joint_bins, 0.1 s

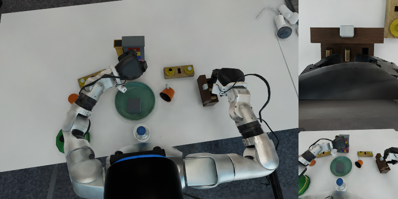R joints 6 -80 5 -12 -9 19 20, 276 -301 94, -1 27 -96, 100 5 0, 20, tips -22 68 121, -22 102 122, -53 48 55. L joints -49 30 -41 19 89 -29 20, 401 15 123, 64 -5 -77, -6 -100 1, 9, tips 22 74 119, 26 99 116, 58 47 55. Camera 61 -17 725, 29 -3 -96, -10 -100 0

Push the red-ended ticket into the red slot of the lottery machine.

128 128 128 128 128 128 128 45 128 128 128 128 128 128 128 128 128 126 127 127 132 129 128 131 13 128 128 128 128 128 128 128 128 128
